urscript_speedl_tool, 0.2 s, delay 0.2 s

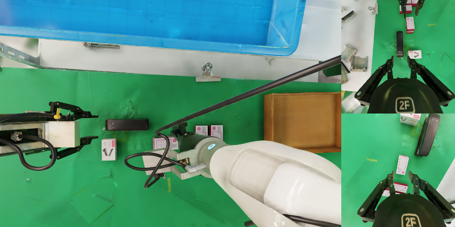R 69 622 -92, -17 99 -4, -23 0 97, 49. L -142 583 -40, 53 85 0, 1 0 -100, 46. Camera 679, 9 100 -1, 100 -9 0

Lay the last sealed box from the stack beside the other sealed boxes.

speedl(in_tool([0.022, -0.002, -0.002, -0.05, 0.02, 0.28]), a=5) # right
rq_move(122) # right
speedl(in_tool([0.000, 0.000, 0.000, 0.00, 0.00, 0.00]), a=5) # left
rq_move(132) # left
